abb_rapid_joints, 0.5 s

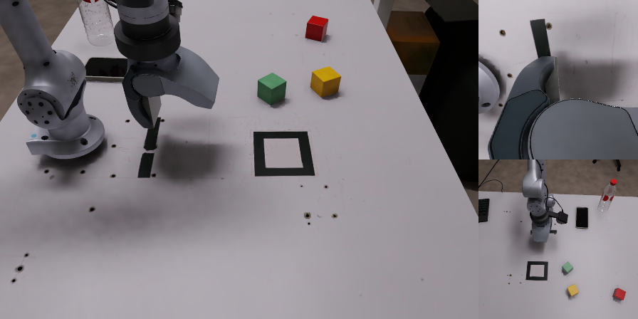R joints -3 82 -42 50 4 3, 161 8 65, -2 7 -100, 99 -11 -3, 102. Camera 271 -511 484, 2 70 -72, 100 -3 0
MoveAbsJ [-3.2,82.4,-42.2,50.3,4.2,3.4], vmax, fine, tool0;
g_MoveTo 102.0;

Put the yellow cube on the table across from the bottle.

MoveAbsJ [12.0,104.3,-68.0,53.7,2.1,3.4], vmax, fine, tool0;
g_MoveTo 71.9;
